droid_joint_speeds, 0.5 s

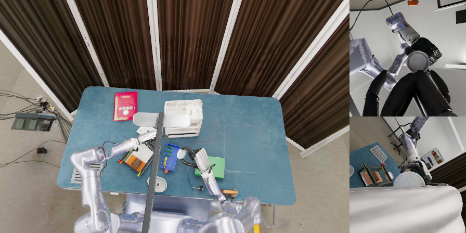R joints 21 -109 18 -69 -117 90 20, 336 -64 254, 7 99 -9, 59 3 81, 58, tips -17 90 124, -32 133 145, -31 74 86, -43 74 67, -58 71 57. L joints -68 -88 25 -63 84 82 -75, 379 37 229, -55 -84 1, 82 -53 20, 68, tips 25 84 131, 44 138 146, 34 77 77, 47 83 63, 62 81 51. Camera 10 -39 1320, 45 3 -89, 8 -100 1

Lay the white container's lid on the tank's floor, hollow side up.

[0.07, -0.34, 0.09, 0.36, 0.00, 0.22, 0.13, 0.86, 0.000, 0.000, 0.000, 0.000, 0.000, 0.000, 0.000, 0.000, 0.000, 0.000, 0.000, 0.000, 0.000, 0.000, 0.000, -0.01, -0.16, -0.10, 0.11, -0.02, 0.05, -0.15, 0.22, 0.000, 0.000, 0.000, 0.000, 0.000, 0.000, 0.000, 0.000, 0.000, 0.000, 0.000, 0.000, 0.000, 0.000, 0.000]
